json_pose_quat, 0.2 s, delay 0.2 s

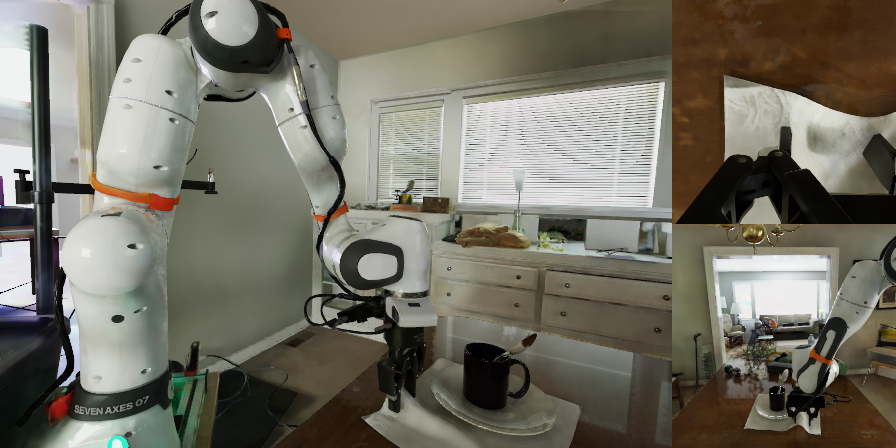R 454 5 28, 0 -2 -100, 83 56 -1, 57. Camera 173 -535 410, 26 96 -8, 97 -26 2
{"arm": {"position": [0.454, 0.005, 0.028], "rotation": [0.006, 0.468, 0.884, -0.007], "gripper": 0.057}}

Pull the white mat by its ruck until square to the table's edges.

{"arm": {"position": [0.460, 0.011, 0.022], "rotation": [0.000, 0.477, 0.879, -0.002], "gripper": 0.000}}
